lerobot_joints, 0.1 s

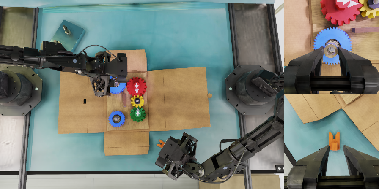R joints 47 16 22 -36 52 100, -223 -130 53, 26 39 -88, 86 -52 2, 24. L joints 5 3 32 -2 34 7, 33 77 75, 1 -34 -94, -100 -1 -1, 24. Camera -160 -29 823, 18 0 -98, 0 -100 0
{"right_j1.pos": 46.9, "right_j2.pos": 16.3, "right_j3.pos": 21.9, "right_j4.pos": -35.8, "right_j5.pos": 52.1, "right_j6.pos": 100.2, "right_grip.pos": 38, "left_j1.pos": 5.4, "left_j2.pos": 3.0, "left_j3.pos": 32.2, "left_j4.pos": -2.4, "left_j5.pos": 33.6, "left_j6.pos": 6.7, "left_grip.pos": 38}

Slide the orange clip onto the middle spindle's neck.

{"right_j1.pos": 46.9, "right_j2.pos": 18.1, "right_j3.pos": 21.6, "right_j4.pos": -36.4, "right_j5.pos": 51.1, "right_j6.pos": 101.6, "right_grip.pos": 39, "left_j1.pos": 4.6, "left_j2.pos": 3.8, "left_j3.pos": 33.1, "left_j4.pos": -1.4, "left_j5.pos": 32.0, "left_j6.pos": 5.8, "left_grip.pos": 0}
